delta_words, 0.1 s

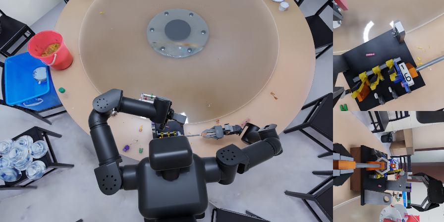R 237 1146 232, -96 25 -10, -10 0 100, 14. L -27 1072 305, 0 100 -1, -33 -1 -94, 103. Camera 1258, -2 94 33, 100 2 0

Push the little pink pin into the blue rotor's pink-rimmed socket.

R right 0 close 14 L down 19 near 4 ccw 2 open 1
